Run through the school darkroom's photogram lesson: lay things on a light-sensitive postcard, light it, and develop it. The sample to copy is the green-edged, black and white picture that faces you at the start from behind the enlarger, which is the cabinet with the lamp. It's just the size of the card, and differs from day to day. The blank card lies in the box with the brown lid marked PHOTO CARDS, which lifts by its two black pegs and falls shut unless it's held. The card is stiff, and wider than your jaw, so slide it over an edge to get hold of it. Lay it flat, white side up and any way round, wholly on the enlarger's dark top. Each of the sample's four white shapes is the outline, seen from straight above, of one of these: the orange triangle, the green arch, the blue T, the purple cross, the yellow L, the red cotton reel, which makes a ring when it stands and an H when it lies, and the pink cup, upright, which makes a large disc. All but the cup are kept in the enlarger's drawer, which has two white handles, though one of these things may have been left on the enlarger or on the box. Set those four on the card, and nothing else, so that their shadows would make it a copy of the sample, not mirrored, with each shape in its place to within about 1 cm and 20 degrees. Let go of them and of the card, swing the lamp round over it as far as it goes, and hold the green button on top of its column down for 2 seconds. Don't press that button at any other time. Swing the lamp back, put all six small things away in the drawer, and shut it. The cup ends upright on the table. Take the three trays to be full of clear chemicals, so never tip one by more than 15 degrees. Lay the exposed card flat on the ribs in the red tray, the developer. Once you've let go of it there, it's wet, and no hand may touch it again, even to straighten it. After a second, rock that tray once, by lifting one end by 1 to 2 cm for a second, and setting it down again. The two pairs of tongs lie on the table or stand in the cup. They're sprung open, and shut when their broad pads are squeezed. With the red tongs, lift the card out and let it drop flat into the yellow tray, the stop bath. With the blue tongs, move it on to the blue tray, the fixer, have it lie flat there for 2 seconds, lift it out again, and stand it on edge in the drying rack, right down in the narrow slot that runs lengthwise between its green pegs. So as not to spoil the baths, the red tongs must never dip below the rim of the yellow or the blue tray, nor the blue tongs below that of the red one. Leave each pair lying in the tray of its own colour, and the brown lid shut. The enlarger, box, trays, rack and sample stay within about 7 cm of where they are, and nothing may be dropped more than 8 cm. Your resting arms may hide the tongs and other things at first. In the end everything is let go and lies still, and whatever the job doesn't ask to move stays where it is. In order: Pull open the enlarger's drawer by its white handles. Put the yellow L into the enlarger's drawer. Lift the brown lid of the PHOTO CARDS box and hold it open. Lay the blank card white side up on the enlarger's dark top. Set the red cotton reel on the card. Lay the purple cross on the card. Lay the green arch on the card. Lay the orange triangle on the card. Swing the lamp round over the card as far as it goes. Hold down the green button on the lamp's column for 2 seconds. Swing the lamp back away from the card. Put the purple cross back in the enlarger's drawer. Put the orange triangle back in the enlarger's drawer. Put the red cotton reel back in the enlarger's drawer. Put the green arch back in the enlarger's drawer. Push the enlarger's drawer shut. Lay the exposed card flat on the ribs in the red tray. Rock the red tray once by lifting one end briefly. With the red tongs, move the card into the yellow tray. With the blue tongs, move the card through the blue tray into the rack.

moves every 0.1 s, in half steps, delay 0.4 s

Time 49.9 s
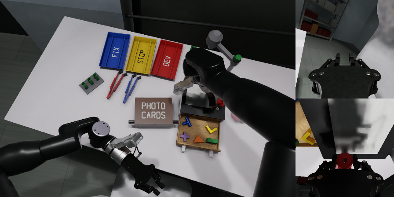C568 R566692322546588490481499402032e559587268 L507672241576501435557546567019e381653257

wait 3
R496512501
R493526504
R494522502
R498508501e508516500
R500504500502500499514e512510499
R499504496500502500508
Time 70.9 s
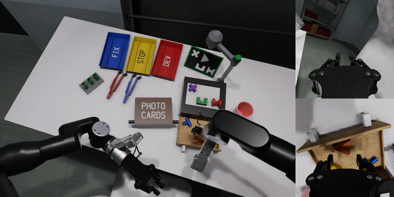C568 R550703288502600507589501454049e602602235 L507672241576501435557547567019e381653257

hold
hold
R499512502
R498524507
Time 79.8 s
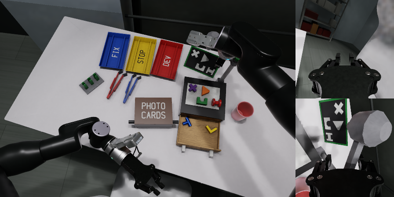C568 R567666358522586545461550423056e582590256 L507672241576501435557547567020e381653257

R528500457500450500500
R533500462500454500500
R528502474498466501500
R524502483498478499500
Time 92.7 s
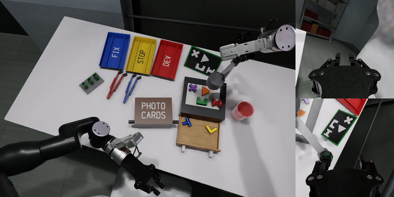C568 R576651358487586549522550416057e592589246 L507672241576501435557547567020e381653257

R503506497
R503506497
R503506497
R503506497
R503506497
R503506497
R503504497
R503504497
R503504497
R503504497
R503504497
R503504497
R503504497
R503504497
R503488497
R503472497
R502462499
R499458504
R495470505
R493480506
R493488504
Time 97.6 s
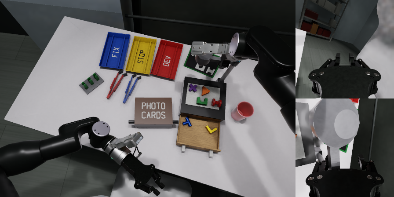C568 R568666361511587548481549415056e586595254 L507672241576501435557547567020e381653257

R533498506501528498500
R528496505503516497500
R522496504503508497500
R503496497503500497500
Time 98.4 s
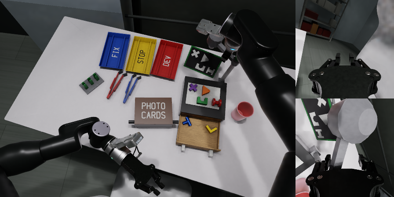C568 R577666365530587538445548432057e574598263 L507672241576501435557547567020e381653257

R490458486
R492442486
R491438484
R494446485
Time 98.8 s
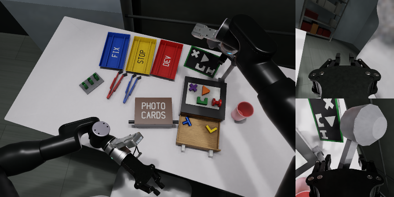C568 R572665362529587540449549429057e577597261 L507672241576501435557547567020e381653257

R497456488
R500478494
R504492499
R506500498
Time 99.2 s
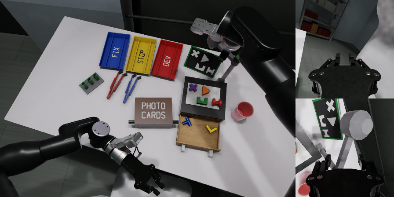C568 R570655359529587540450549429057e579591259 L507672241576501435557547567020e381653257

R504502499
R504502499
hold
hold
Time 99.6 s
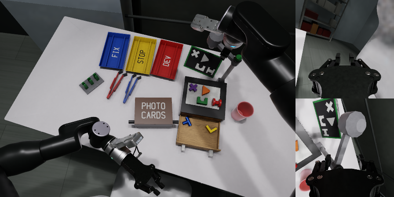C568 R569651358529587541450550429057e579588258 L507672241576501435557547567020e381653257

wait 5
R492516494494488500468
R484530488487474499468
R476550480481458499478
R471562477477450500494
R468570474473446501500
R470570473473446499500
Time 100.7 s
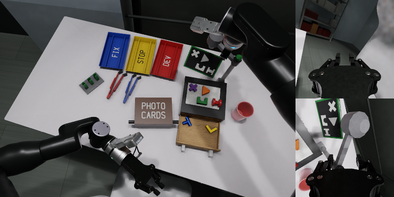C568 R568653357526588540454548425039e580588257 L507672241576501435557547567020e381653257

R468570474473446499500
R464572475473444499500
R466572476473446499500
R466572474473446499500
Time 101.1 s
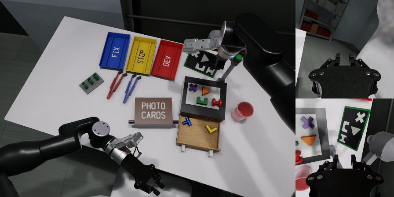C568 R562665353513594532486533407026e580591258 L507672241576501435557547567020e381653257

R466570476475448501500
R467566478475450501500
R477548484481464499500e445524527
R483532490489478499500e457512518
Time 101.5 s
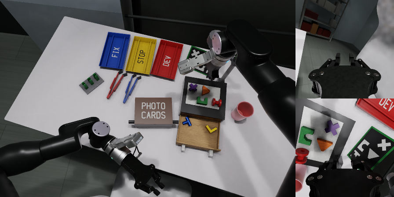C568 R555679347503599516525515404026e575596262 L507672241576501435557547567020e381653257

R496512499495490497500
R497502503
hold
hold
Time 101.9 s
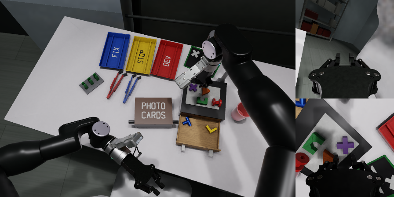C568 R550691342500600501553501415026e566602267 L507672241576501435557547567020e381653257

hold
hold
hold
hold
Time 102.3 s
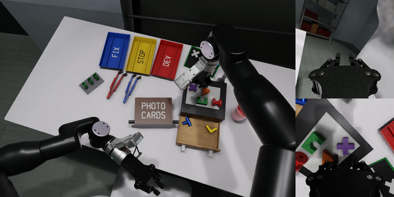C568 R549691343500600500555500417026e563603268 L507672241576501435557547567020e381653257

hold
R496514501
R496526501
R496532501
R500532500
R500520500
R500508500
R501500502502500499474
R501498502502500499474
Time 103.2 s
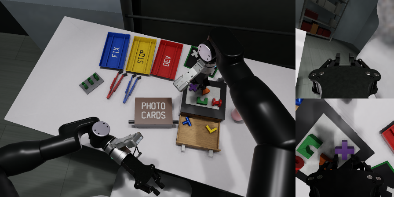C568 R549696343500600499555499417026e562606268 L507672241576501435557547567020e381653257

R501498502502500499485
R503498503502502499491
R503498503500502500491
R505498503500500500491
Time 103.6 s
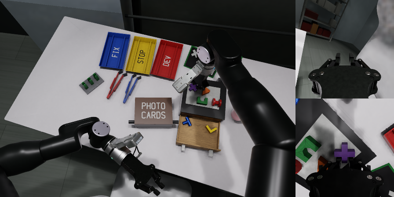C568 R548698342500600499555499417013e561607269 L507672241576501435557547567020e381653257

hold
hold
hold
hold
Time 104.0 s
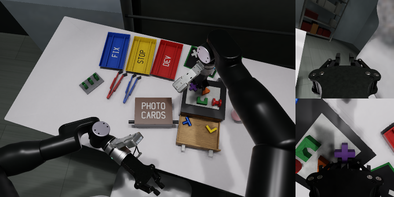C568 R549698343501600500555499416010e562607269 L507672241576501435557547567020e381653257

R498470499
R499440496
R493434460
R485448423
R478478390
R478500382e572440445
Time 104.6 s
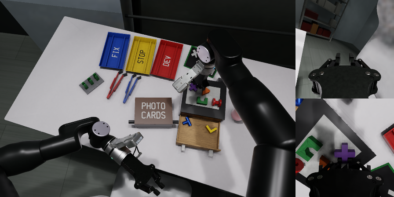C568 R548695342501600499556499417010e564604268 L507672241576501435557547567020e381653257

R478524375e557458451
R479534377
R479548385
R479558392
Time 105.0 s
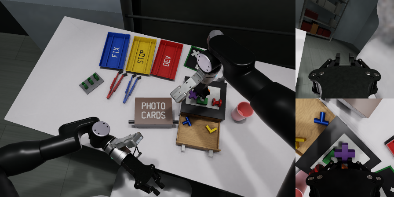C568 R544688326500600500555500416010e577593260 L507672241576501435557547567020e381653257

R485550415
R489540437
R496520470
R499508488
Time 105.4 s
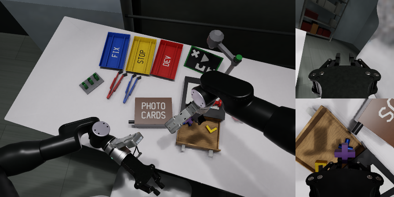C568 R540696303501600501555500417010e586589253 L507672241576501435557547567020e381653257

hold
hold
R502518501
R504538501
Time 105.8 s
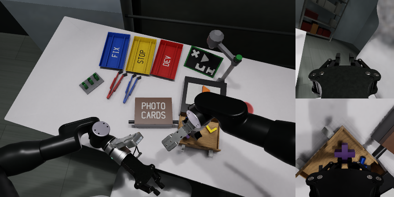C568 R537702293501600499556499417010e588591251 L507672241576501435557547567020e381653257

R503546497
R503542495
R501524498
R501510498
R501502502500500500514
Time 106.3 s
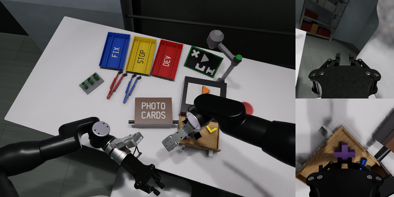C568 R538707293500600500555500417010e588593252 L507672241576501435557547567020e381653257

R501500502502500499509
R500500500502500499507
hold
hold
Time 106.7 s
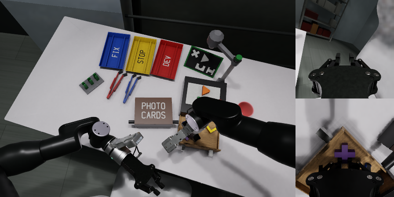C568 R538711293500600500555499417011e587596253 L507672241576501435557547567020e381653257

hold
hold
hold
hold
